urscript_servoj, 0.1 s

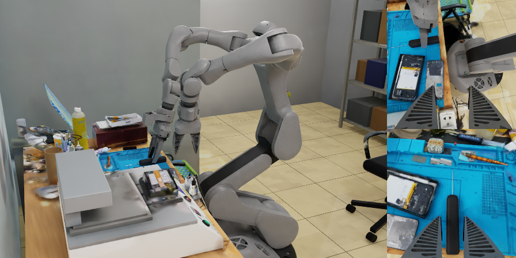R joints 33 -23 -126 -99 160 -10 -52, 543 -24 35, 31 2 -95, 9 -100 1, 50. L joints -58 56 142 -111 -47 22 -53, 449 177 134, -4 -31 -95, -99 11 1, 76. Camera 952 1694 814, -31 -89 -34, -94 33 0
servoj([0.5842, -0.3983, -2.2057, -1.7363, 2.7908, -0.1685, -0.8993]) # right
rq_move(149) # right
servoj([-1.0152, 0.9774, 2.4817, -1.9446, -0.8219, 0.3901, -0.9236]) # left
rq_move(93) # left

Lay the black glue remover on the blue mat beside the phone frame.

servoj([0.6419, -0.4258, -2.1841, -1.7707, 2.8307, -0.2023, -0.9298]) # right
rq_move(145) # right
